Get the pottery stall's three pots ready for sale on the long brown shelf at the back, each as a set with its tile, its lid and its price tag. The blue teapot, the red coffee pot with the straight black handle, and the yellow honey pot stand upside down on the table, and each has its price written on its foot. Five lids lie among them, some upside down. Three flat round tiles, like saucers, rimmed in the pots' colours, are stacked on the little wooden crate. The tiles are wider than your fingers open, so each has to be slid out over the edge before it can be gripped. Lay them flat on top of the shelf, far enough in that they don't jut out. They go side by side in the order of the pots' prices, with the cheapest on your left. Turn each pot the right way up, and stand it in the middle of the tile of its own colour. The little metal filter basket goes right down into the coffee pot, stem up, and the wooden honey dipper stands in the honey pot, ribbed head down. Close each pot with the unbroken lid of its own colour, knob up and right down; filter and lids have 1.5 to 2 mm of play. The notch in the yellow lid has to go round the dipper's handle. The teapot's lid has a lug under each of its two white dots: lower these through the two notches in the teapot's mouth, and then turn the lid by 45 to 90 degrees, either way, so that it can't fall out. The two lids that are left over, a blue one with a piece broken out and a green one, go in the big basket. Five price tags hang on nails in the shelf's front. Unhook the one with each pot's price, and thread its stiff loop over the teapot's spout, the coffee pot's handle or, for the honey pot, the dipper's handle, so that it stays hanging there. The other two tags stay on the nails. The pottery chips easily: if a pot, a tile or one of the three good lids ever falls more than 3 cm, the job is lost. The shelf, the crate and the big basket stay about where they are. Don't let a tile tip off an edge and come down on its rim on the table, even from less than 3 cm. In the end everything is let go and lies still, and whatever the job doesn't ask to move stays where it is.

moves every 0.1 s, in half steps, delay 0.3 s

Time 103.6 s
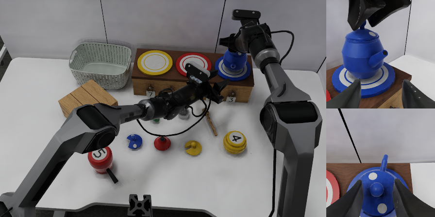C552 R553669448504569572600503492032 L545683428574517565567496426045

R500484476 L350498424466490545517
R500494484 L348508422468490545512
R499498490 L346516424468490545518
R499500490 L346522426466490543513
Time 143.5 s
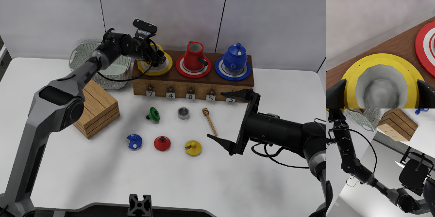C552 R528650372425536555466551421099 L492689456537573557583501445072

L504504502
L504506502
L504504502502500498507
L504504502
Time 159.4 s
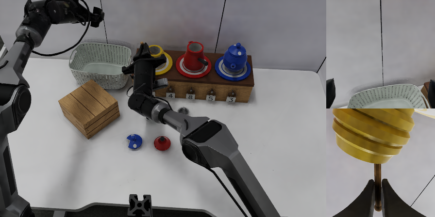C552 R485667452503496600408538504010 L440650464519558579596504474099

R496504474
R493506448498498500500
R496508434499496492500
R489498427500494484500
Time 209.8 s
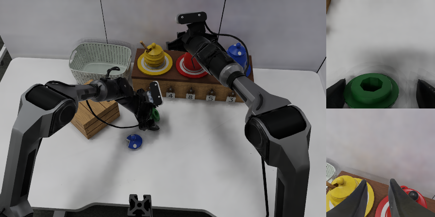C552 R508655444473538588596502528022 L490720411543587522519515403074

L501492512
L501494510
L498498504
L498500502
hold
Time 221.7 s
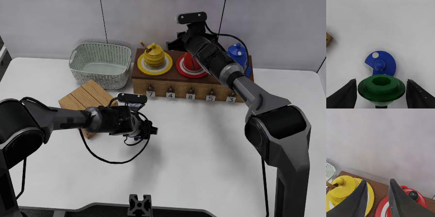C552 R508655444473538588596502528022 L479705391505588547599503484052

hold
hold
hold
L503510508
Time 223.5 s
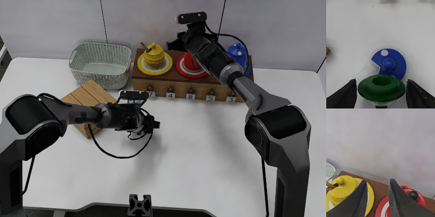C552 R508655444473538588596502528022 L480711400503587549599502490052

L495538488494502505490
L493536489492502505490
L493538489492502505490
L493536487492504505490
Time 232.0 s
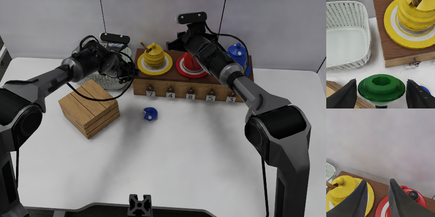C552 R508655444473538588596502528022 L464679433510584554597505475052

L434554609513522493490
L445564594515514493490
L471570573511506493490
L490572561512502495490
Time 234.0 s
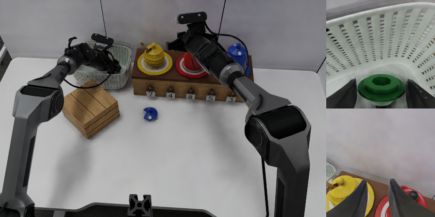C552 R508655444473538588596502528022 L452714468526579555590501456051

L498504502
hold
L498504498
hold
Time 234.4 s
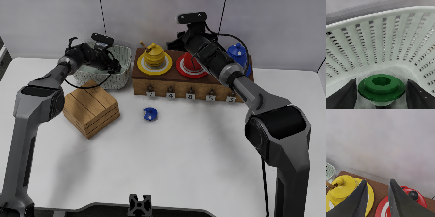C552 R508655444473538588596502528022 L452714469525579556590502457051

hold
L498504498
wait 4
L498502498498500500518
L498502498498500498518
L500502498498500498513
L500496500
L502490500
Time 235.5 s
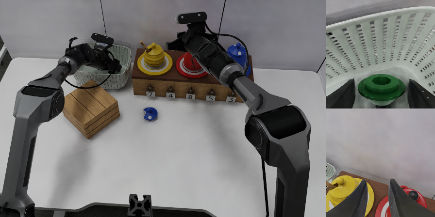C552 R508655444473538588596502528022 L452715469525579556590502457061

L502490500
L502490502
L502490502
L502490502
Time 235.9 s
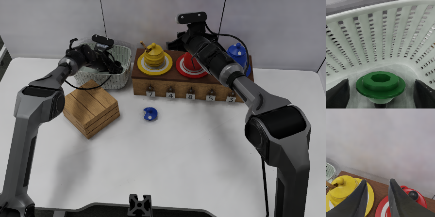C552 R508655444473538588596502528022 L452716469525580555590501457068

L500492504
L500492502
L500492502
L500496502
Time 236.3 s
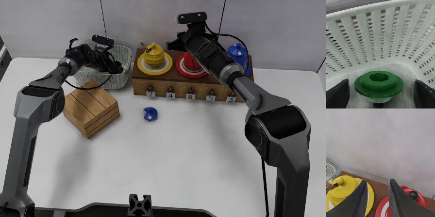C552 R508655444473538588596502528022 L452716469526580555590501457068

hold
hold
hold
hold
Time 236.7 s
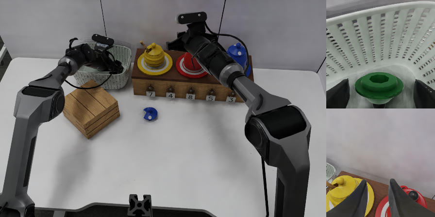C552 R508655444473538588596502528022 L452715469526579555590501457068

L489480485
L477460470
L472434460
L470418461
L480400462
L490390461
L518402436494496501494
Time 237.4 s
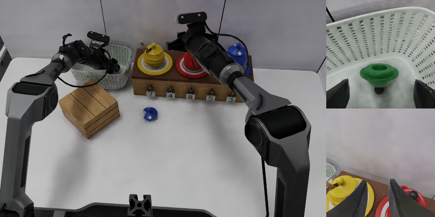C552 R508655444473538588596502528022 L449707464526579555590500456068

L542418412488492501494
L573454383489492507488
L594482365491494513490
L606520363496496516486
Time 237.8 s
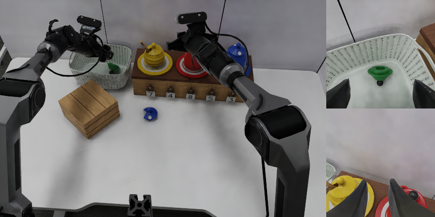C552 R508655444473538588596502528022 L449685456525578557591501459064

L611540375502496518490
L610568389497492510491
L607586397492488503495
L588594411486480497500
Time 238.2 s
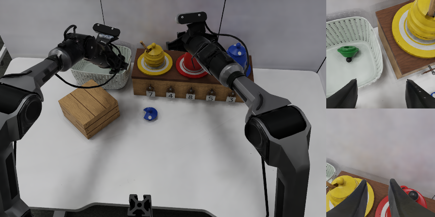C552 R508655444473538588596502528022 L465684433517583554592507461046

L573598421481474494500
L547586441484476496500
L530570453486480497500
L513546473492488501500
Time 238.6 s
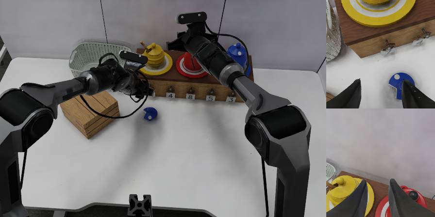C552 R508655444473538588596502528022 L480694419512585551594506468042

L504530484494494503500
L497522490
L495520492
L497520492
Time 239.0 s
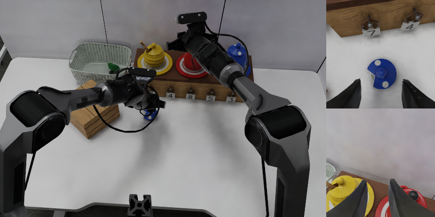C552 R508655444473538588596502528022 L485702412509588547598501478042

L497520492
L497516492
L497510494
L498506496
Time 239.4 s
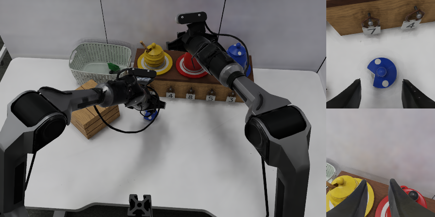C552 R508655444473538588596502528022 L485702412509588547598502479042

hold
hold
hold
hold
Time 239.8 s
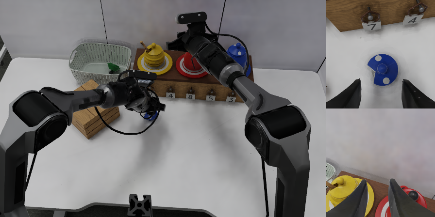C552 R508655444473538588596502528022 L485704411507589546598503479042

L501510508
L502522516
L506532524
L509530531
L511522533506500495500
L509510529505500493500
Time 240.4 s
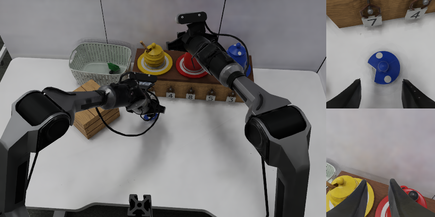C552 R508655444473538588596502528022 L484708411506589544597505478042

L508506525505498493500
L510502525505498493500
L510502525504500496500
L510504523504500496500
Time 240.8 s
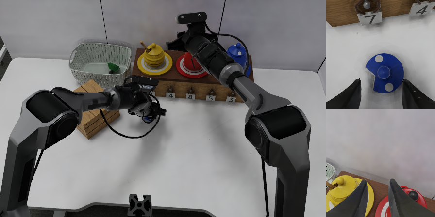C552 R508655444473538588596502528022 L485714413505590544597505478042

L508500521504500496500
L506502520504500496500
L506502522504500496500
L506498520504500496500
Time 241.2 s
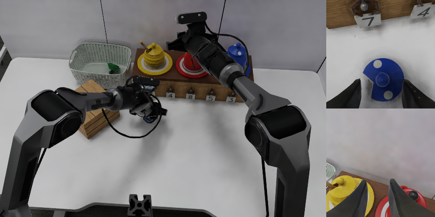C552 R508655444473538588596502528022 L486716415505589544598505479042

L506492518506500495500
L505488516505500493500
L505488516505500493500
L505490514504500496500
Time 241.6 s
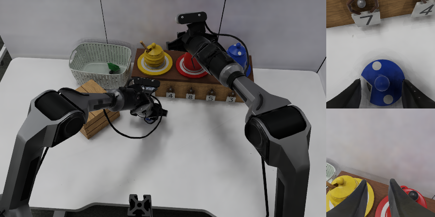C552 R508655444473538588596502528022 L486718416505590544598505479042

L503490512
L503492510
L503494508
L502496504
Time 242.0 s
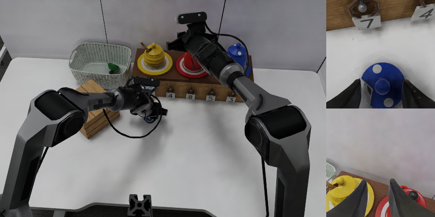C552 R508655444473538588596502528022 L486717417506589545598504479042

L502496502
hold
hold
hold
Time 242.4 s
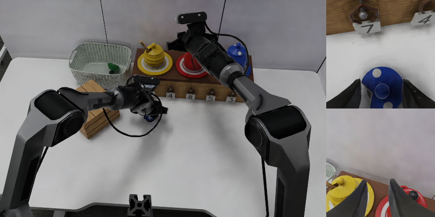C552 R508655444473538588596502528022 L486716418507589546598503479042

hold
L500500500500500500460
L500500500500500500460
L500500500500500500474
L500500500500500500487
L498476500500500500487
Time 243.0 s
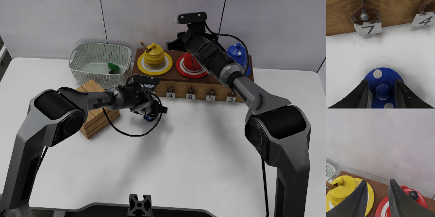C552 R508655444473538588596502528022 L486716418507589546598503479015

L496450500500500498487
L476418500504492498490
L458394500506486495490
L427380509508474495490
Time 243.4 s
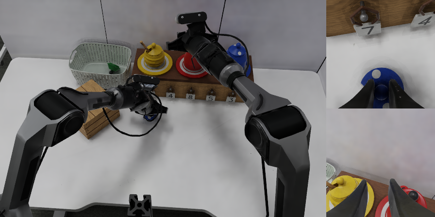C552 R508655444473538588596502528022 L487715418507588546598504478014

L401376515508466497490
L381386537504456500490
L373396558502452500490
L374420588500452502490
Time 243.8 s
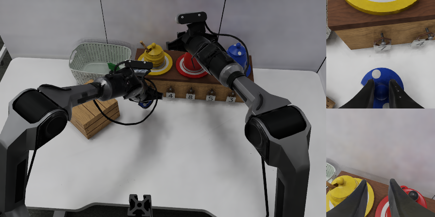C552 R508655444473538588596502528022 L481697420507586551599501485014

L377438606498454502490
L383478618496458502490
L385514621492460505490
L400548608494462505490
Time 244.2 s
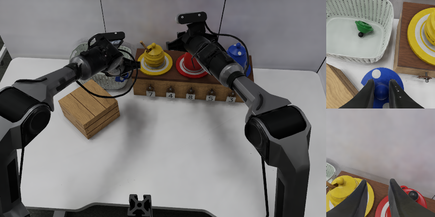C552 R508655444473538588596502528022 L462679433494584554599500512014

L412570593496464504490
L440590568498476504490
L463600550500484504490
L477604536500492502490
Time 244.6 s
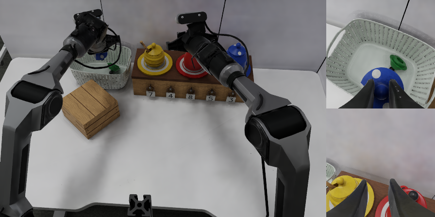C552 R508655444473538588596502528022 L444681455481584551594501534014

L487600535
L489582535
L489568533
L487548531
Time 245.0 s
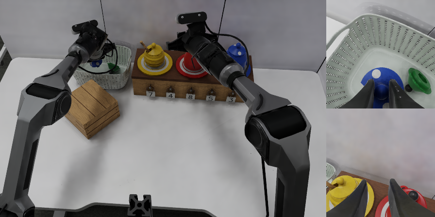C552 R508655444473538588596502528022 L437699462475585547591504542014

L487532527
L490514519
L495504511
L498498504
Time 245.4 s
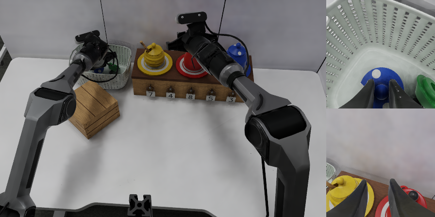C552 R508655444473538588596502528022 L436711467475585547591503542014

hold
hold
hold
R482518480505488510506 L500498502502500500521
